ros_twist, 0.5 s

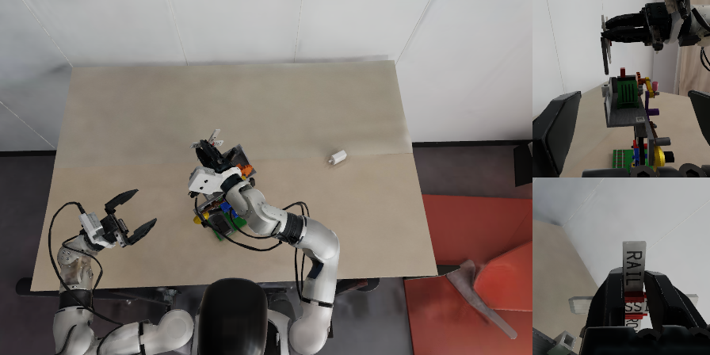R 390 112 377, 76 64 -5, 46 -50 73, 14. L 258 235 330, 61 -78 16, -78 -62 -3, 78. Camera 26 -43 1092, 38 1 -92, 4 -100 1

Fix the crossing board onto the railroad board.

right_twist: {linear: {x: 0.007, y: 0.002, z: -0.033}, angular: {x: 0.04, y: 0.03, z: -0.04}}
right_gripper: {position: 0.000}
left_twist: {linear: {x: -0.001, y: 0.001, z: -0.006}, angular: {x: 0.00, y: 0.01, z: -0.01}}
left_gripper: {position: 0.079}
